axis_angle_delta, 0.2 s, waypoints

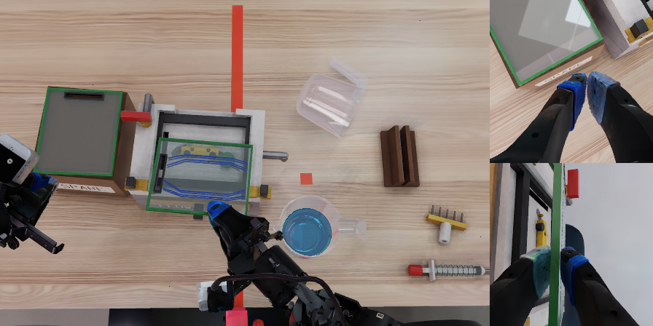R 208 29 159, 74 65 -17, 24 -3 97, 5. L 229 233 209, 56 -36 -74, -55 -83 -1, 3. Camera 44 -13 896, 29 0 -96, -1 -100 0

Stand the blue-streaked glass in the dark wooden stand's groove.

right position: 0.7 -1.6 1.3; rotation: 0.68 0.15 -0.72 3.6; gripper: 0.0
left position: 0.0 0.0 0.0; gripper: 0.3
